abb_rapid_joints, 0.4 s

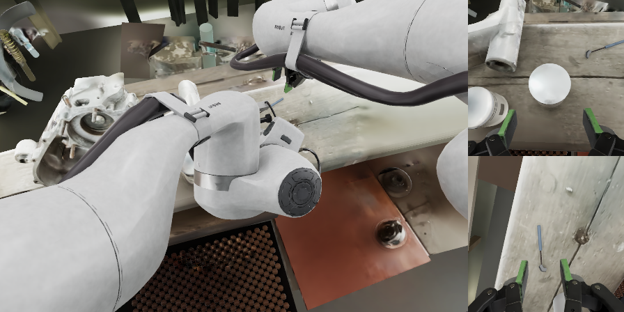R joints 15 45 -13 -81 12 123 76, 723 -288 104, -1 1 -100, -97 -26 1, 45. L joints -17 39 -29 -103 88 142 -104, 573 -115 106, 64 -3 -77, -5 -100 0, 86. Camera 255 29 759, 42 -16 -89, -35 -94 0
T_ROB_R: MoveAbsJ [14.9,44.6,-13.3,-80.6,11.6,123.4,75.9], vmax, fine, tool0;
T_ROB_R: g_MoveTo 45.2;
T_ROB_L: MoveAbsJ [-17.0,39.4,-29.4,-103.3,88.3,142.1,-104.0], vmax, fine, tool0;
T_ROB_L: g_MoveTo 86.1;

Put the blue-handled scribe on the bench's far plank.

T_ROB_R: MoveAbsJ [15.2,44.3,-13.4,-81.1,11.7,124.3,75.8], vmax, fine, tool0;
T_ROB_L: MoveAbsJ [-17.1,39.5,-29.5,-103.3,88.2,142.0,-103.8], vmax, fine, tool0;
T_ROB_L: g_MoveTo 86.5;
